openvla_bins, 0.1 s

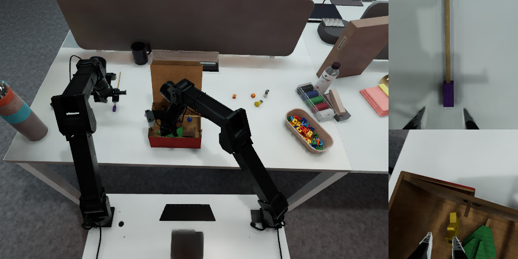R -135 18 953, -50 69 53, -32 -71 63, 19. L -374 -122 1037, -4 37 93, 100 -3 5, 31. Camera 871, 3 -54 -84

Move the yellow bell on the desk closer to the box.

137 122 120 128 129 130 59 128 128 128 128 128 128 88
